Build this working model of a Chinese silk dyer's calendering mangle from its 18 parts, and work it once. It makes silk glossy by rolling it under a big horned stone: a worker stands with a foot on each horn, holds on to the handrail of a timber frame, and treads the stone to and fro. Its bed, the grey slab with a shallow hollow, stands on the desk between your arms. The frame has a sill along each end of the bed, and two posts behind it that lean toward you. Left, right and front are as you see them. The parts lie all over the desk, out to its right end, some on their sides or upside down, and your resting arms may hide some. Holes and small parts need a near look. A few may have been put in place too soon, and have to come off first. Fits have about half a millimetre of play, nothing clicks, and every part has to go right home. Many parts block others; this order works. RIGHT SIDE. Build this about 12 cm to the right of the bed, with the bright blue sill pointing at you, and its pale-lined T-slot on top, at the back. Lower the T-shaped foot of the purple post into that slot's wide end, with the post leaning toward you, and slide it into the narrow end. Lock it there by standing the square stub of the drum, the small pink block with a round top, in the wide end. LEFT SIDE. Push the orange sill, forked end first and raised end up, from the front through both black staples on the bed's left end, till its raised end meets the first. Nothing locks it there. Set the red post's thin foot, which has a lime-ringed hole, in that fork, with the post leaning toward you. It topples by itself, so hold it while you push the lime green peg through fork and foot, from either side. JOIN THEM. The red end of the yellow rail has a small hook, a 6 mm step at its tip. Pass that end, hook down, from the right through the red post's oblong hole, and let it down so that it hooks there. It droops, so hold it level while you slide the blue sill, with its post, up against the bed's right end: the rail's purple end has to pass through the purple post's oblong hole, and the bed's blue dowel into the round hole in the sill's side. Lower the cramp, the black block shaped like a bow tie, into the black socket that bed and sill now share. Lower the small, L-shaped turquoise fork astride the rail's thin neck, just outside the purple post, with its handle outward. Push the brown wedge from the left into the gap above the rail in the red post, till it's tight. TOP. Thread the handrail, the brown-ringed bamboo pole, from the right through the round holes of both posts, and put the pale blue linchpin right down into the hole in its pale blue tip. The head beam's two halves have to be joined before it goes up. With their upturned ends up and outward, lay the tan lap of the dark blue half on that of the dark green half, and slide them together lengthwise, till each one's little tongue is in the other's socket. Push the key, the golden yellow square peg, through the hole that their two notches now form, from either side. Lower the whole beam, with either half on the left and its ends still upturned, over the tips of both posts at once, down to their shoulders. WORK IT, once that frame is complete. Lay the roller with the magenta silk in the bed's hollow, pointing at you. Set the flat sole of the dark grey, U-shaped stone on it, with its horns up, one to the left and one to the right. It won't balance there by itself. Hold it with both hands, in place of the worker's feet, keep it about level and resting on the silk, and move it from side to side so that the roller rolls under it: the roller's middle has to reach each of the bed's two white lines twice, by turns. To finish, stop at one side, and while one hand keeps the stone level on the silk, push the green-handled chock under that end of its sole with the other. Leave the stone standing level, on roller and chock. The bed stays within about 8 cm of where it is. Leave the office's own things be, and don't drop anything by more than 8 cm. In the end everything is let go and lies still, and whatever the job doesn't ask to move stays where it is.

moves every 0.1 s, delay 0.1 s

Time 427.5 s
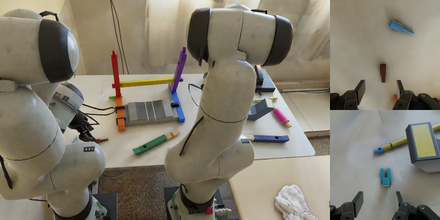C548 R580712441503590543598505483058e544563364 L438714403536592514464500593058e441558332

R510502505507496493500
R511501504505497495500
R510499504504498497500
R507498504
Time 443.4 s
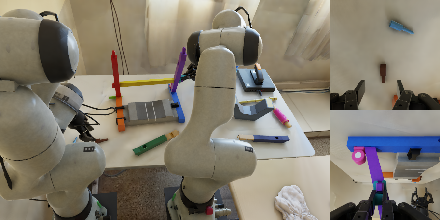C548 R537693484415551484520502402014e552595403 L438714403536592514464500593058e441558332

R499509501
R499509501
R499509501
R499509501
R499509501
R499509501
R500505501
R500502500
R500502500499500501521
R500502500499500501521
R500502500499500501521
R500501500499500501511
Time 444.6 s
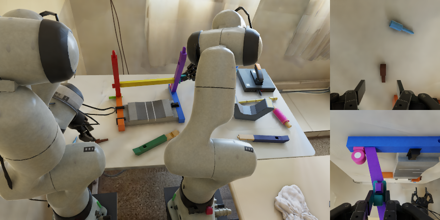C548 R537693484415551484520502402030e552595403 L438714403536592514464500593058e441558332

hold
hold
R500498502
R500498502
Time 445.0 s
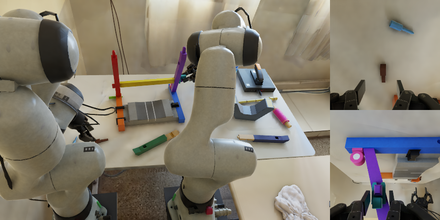C548 R537694483415551484520501402035e552595404 L438714403536592514464500593058e441558332

R500498502
R500498502
R500498502
R500498502
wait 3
